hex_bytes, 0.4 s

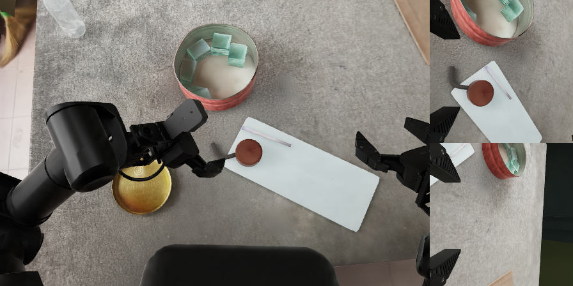R 338 697 227, -23 60 77, 96 1 28, 108. L -26 747 210, 49 82 29, 47 3 -88, 108. Camera 854, -3 96 26, 100 3 0

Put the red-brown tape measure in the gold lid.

80080080080080080000096DA26A6C6B5743958000
